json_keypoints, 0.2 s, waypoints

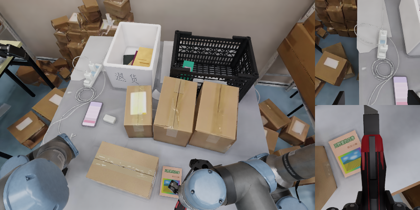R 10 -140 209, 1 -1 -100, -38 -92 0, 36. L 378 557 426, 47 0 -88, 0 -100 0, 88. Camera -42 -47 902, 51 7 -86, 14 -99 0
{"right": {"points": [8.9, -139.3, 328.7, 20.3, -114.5, 208.6, -1.0, -165.8, 208.8]}, "left": {"points": [321.1, 556.7, 531.6, 377.9, 503.0, 425.9, 377.4, 610.6, 425.7]}}

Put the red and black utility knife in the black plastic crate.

{"right": {"points": [27.4, -150.5, 374.6, 31.8, -141.8, 254.6, 24.1, -160.3, 254.6]}}
